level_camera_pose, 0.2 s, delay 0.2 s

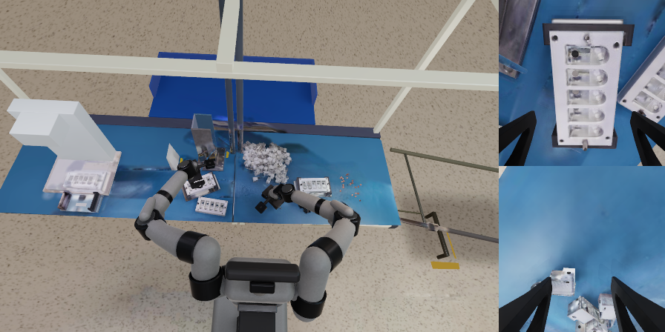R 140 1324 517, 0 100 2, -70 -2 72, 56. L -232 1251 606, 12 99 5, 39 0 -92, 89. Camera 1352, 2 88 48, 100 -2 0
R535831379500600502430498572056 L442813402512599505539500408089

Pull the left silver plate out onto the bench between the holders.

R539833377489599490431500572057
